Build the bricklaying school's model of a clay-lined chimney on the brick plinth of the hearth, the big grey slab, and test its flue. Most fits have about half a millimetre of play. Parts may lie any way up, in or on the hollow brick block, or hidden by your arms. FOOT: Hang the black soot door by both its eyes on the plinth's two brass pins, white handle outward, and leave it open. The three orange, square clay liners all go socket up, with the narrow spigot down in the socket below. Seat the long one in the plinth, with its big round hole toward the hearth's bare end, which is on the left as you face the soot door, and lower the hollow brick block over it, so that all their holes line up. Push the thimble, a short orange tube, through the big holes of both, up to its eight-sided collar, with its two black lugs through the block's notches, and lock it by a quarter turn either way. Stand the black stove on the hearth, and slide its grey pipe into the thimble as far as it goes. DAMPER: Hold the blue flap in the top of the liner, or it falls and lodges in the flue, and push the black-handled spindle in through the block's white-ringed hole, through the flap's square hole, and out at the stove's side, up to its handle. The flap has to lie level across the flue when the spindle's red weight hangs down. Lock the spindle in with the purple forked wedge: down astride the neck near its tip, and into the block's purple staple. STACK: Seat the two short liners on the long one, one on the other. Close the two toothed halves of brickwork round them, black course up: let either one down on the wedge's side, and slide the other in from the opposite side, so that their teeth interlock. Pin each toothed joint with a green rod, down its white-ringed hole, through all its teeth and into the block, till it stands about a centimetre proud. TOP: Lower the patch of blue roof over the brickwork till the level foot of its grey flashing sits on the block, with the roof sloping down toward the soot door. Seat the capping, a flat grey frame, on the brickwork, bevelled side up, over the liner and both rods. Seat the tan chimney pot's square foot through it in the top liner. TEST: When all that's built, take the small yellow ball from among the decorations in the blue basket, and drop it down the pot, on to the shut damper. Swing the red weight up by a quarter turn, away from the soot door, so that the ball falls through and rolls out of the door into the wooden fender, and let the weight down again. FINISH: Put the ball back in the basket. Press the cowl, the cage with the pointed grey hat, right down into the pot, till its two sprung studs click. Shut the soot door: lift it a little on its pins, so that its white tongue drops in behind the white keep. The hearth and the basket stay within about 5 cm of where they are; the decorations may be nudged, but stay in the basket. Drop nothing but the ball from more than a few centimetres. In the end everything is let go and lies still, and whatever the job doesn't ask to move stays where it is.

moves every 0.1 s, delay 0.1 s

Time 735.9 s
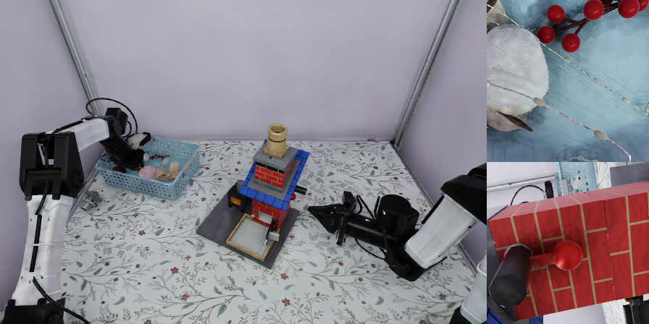C540 R542639367418511556502599484000 L410667437515592536592500461018

hold
L500498501501500501504
L499496501
L499496501
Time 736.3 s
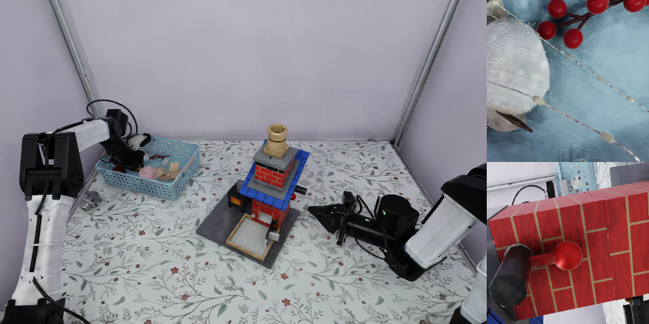C540 R542639367418511556502599484000 L410668437514592536592501461018

L499496500501500500490
L500496500
L501496500501501500504
L501496500
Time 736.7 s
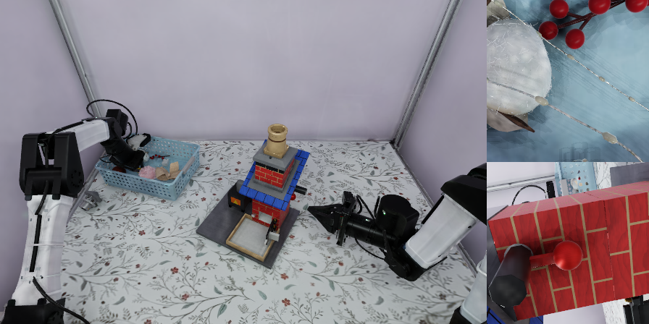C540 R542639367418511556502599484000 L410668437514592536592501461018

R499502497500501498500 L500496500500500500514
R498504495500501496500 L500496500500500500511
R496500487502500493500 L500496500500500500507
R496496481505499491500 L500496500
